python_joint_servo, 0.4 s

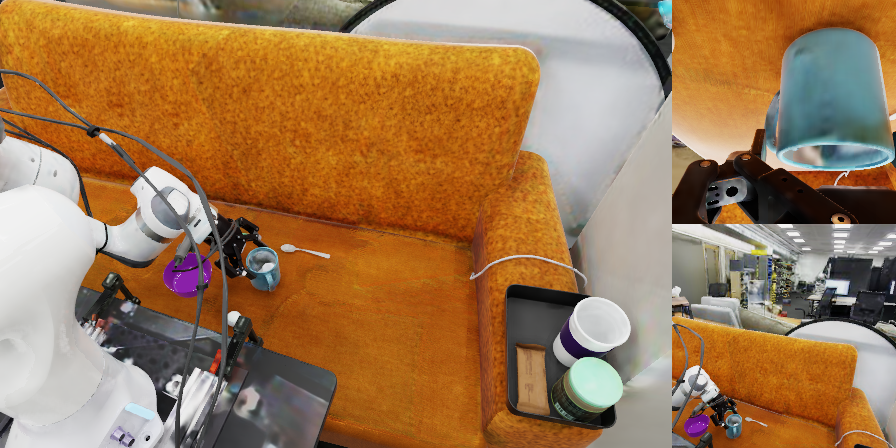R joints 67 93 -35 -102 25 154 111, 462 2 81, 5 -70 -71, 99 10 -4, 88. Camera -74 -383 1065, 57 20 -79, 33 -94 0
arm.servo_j([1.172, 1.619, -0.616, -1.785, 0.438, 2.686, 1.943])
arm.gripper.move(0.088)

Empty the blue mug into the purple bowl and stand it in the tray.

arm.servo_j([1.101, 1.663, -0.595, -1.723, 0.385, 2.725, 1.986])
